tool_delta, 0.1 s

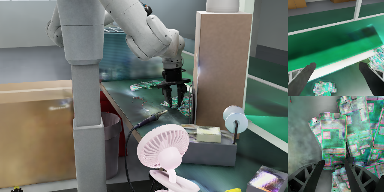R 130 436 1197, 9 100 -4, 91 -7 41, 38. L 84 189 1514, 81 58 -4, -6 1 -100, 82. Camera 450, 0 31 95, 100 0 0

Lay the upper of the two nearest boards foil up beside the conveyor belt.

R502501491500500500491 L492512504492501494500
